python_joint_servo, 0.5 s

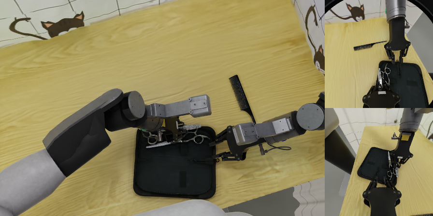R joints -30 69 -7 -109 24 -7 53, 236 -174 52, 5 79 -61, 100 -6 -1, 25. L joints -53 21 82 -93 -17 44 -46, 321 -106 32, -9 -49 -87, -98 19 0, 13. Camera 110 9 1078, 26 -8 -96, -29 -96 0
right.servo_j([-0.518, 1.200, -0.124, -1.906, 0.426, -0.124, 0.920])
right.gripper.move(0.025)
left.servo_j([-0.918, 0.375, 1.435, -1.615, -0.302, 0.761, -0.801])
left.gripper.move(0.013)

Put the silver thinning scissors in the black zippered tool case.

right.gripper.move(0.026)
left.servo_j([-0.915, 0.371, 1.436, -1.606, -0.300, 0.752, -0.799])
left.gripper.move(0.000)
